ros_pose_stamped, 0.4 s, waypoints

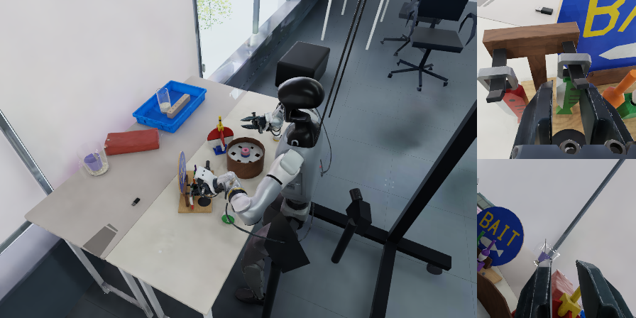R 254 -126 184, 65 70 31, 44 -67 59, 18. L 331 205 82, 86 21 -47, 24 -97 1, 18. Camera -102 813 966, 26 -66 -70, -93 -38 1
right_pose: {position: {x: 0.2540, y: -0.1263, z: 0.1841}, orientation: {x: -0.430, y: -0.400, z: -0.807, w: 0.059}}
right_gripper: {position: 0.0184}
left_pose: {position: {x: 0.3312, y: 0.2047, z: 0.0818}, orientation: {x: -0.852, y: -0.108, z: -0.510, w: 0.057}}
left_gripper: {position: 0.0178}

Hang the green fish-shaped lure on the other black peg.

right_pose: {position: {x: 0.2548, y: -0.1094, z: 0.1828}, orientation: {x: -0.447, y: -0.478, z: -0.755, w: 0.052}}
right_gripper: {position: 0.0303}
left_pose: {position: {x: 0.3317, y: 0.2043, z: 0.0819}, orientation: {x: -0.852, y: -0.109, z: -0.508, w: 0.057}}
left_gripper: {position: 0.0328}
